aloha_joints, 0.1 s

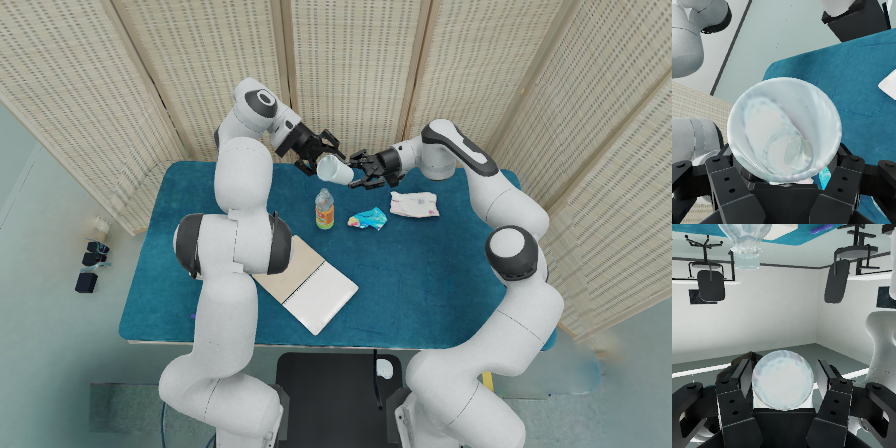R joints -40 69 63 -79 28 93 25, 612 -12 296, -43 90 0, -90 -43 1, 56. L joints -18 35 24 -76 -62 72 136, 605 32 343, -40 -76 -51, -31 64 -71, 67. Camera -86 15 1228, 50 1 -87, 3 -100 1
[-0.319, 0.617, 0.424, -1.335, -1.085, 1.264, 2.373, 0.78, -0.697, 1.213, 1.094, -1.372, 0.496, 1.623, 0.432, 0.66]

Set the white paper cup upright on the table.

[-0.295, 0.566, 0.438, -1.356, -1.059, 1.195, 2.374, 0.78, -0.697, 1.213, 1.094, -1.372, 0.496, 1.623, 0.432, 0.65]
